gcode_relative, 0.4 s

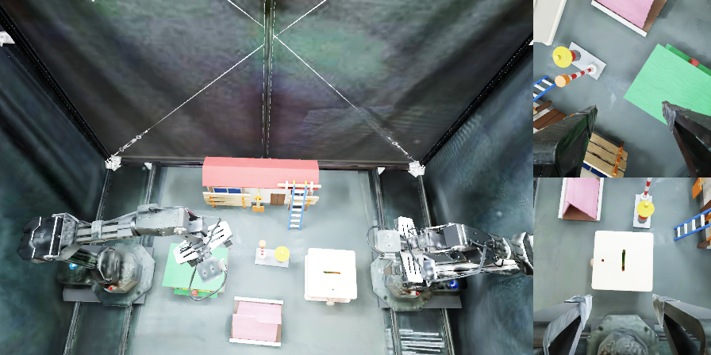R -4 -301 340, 1 45 -89, 100 0 1, 54. L 12 125 281, -13 -27 -95, -46 87 -18, 64. Camera -216 4 1238, 43 -1 -90, 2 -100 2

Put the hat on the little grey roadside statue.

T2 G91 G1 X1.0 Y83.8 Z22.1 A-2.2 B5.1 C25.3 S64.1
